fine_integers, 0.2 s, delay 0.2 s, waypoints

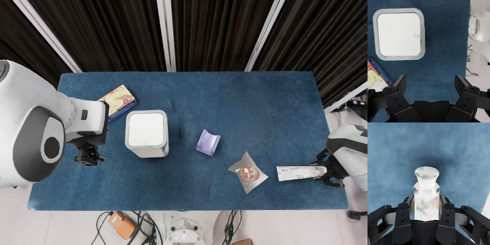R 358 -478 49, -3 21 -98, -100 -9 1, 38. L 361 243 296, 2 -13 -99, -100 -7 -1, 76. Camera 204 10 864, 37 2 -93, 5 -100 0
35786,-47791,4932,-22121,20220,2474,3821,36059,24331,29629,22326,-20781,1571,7583

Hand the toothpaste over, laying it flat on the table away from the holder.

36591,-48356,2797,-21805,20432,2277,2,34647,25367,29351,22524,-20964,1014,7593
